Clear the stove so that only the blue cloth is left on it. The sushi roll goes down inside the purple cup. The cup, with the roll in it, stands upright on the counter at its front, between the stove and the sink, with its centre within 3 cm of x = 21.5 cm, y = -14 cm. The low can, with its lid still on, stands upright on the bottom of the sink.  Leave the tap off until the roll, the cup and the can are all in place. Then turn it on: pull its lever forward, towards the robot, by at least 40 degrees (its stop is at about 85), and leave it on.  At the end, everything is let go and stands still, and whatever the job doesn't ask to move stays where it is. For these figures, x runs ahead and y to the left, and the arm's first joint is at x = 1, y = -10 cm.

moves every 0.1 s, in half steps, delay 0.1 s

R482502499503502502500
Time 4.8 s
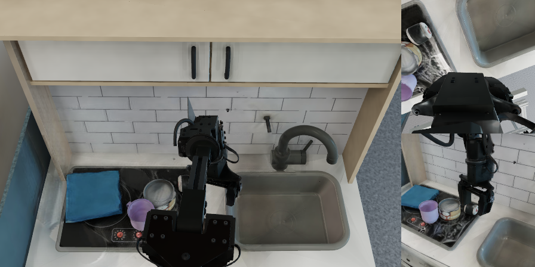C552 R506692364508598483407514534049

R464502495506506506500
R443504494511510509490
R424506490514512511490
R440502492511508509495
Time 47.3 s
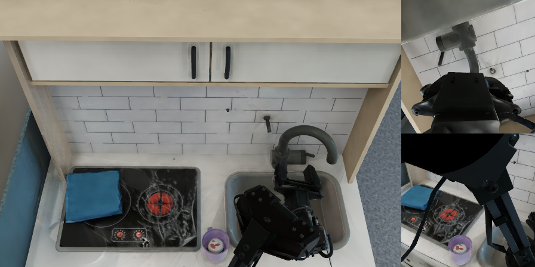C552 R546698381500503600595532499049

hold
hold
hold
hold
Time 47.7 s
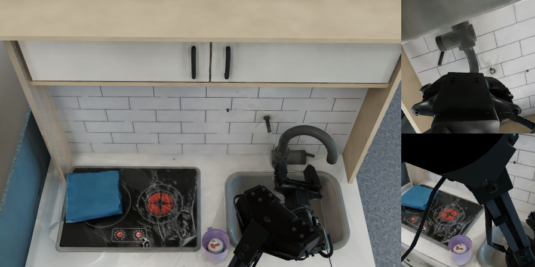C552 R546698381500503600595532499049

hold
hold
hold
hold
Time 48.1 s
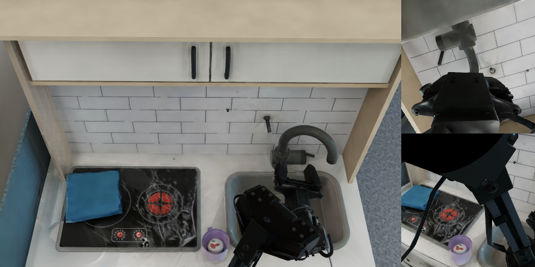C552 R546698381500503600595532499049

hold
hold
hold
hold
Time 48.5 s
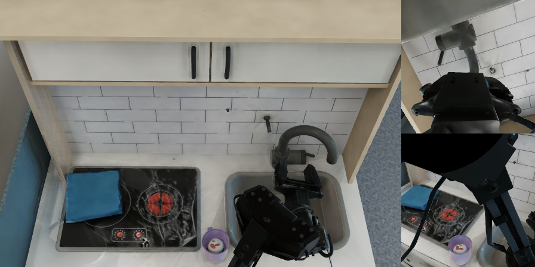C552 R546698381500503600595532499049

done
